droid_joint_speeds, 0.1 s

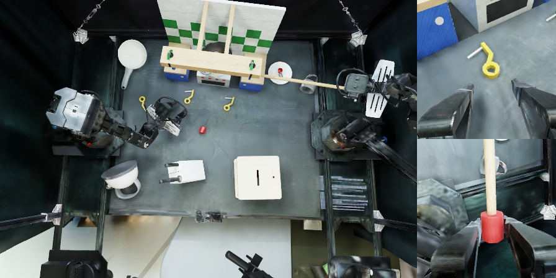R joints -55 -64 37 -3 93 -48, 96 -415 271, 36 18 -92, 93 -15 33, 23. L joints -15 16 61 -75 -60 16, 105 152 31, 72 -54 -44, -61 -79 -1, 42. Camera -200 22 1029, 18 1 -98, 2 -100 -1

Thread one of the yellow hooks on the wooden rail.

[0.48, 0.04, 0.01, -0.16, 0.01, 0.35, 1.00, -0.01, 0.00, -0.01, -0.02, 0.00, 0.01, 0.34]
